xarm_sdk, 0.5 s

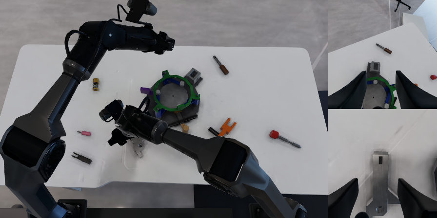R 265 135 55, 19 17 -97, 65 -76 -1, 52. L 446 18 293, 46 -60 -66, -53 -78 34, 39. Camera 2 1 852, 40 2 -92, 2 -100 -1
right.set_servo_cartesian([265.4, 134.7, 54.7, -179.7, -15.0, 40.8])
right.set_gripper_position(446)
left.set_servo_cartesian([446.4, 18.2, 293.2, 152.9, -42.3, -15.5])
left.set_gripper_position(331)

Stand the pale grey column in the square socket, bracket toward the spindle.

right.set_servo_cartesian([270.1, 137.9, 22.0, -179.9, -14.5, 40.7])
right.set_gripper_position(449)
left.set_servo_cartesian([446.5, 18.2, 293.0, 152.8, -42.3, -15.4])
left.set_gripper_position(328)
